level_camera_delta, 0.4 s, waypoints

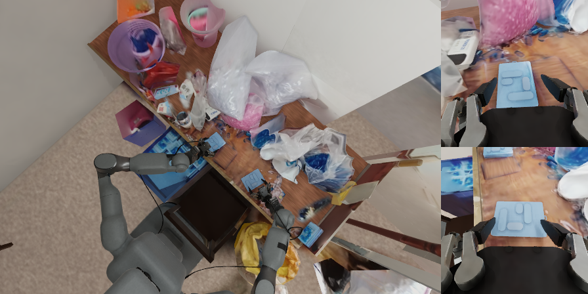R 220 1398 -18, -35 73 59, 86 0 51, 94. L -37 1385 225, 55 70 45, 63 0 -78, 88. Camera 1436, 1 99 15, 100 -1 0

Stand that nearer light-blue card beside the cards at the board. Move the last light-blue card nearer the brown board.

R491505509503500502501 L492507507499499500501
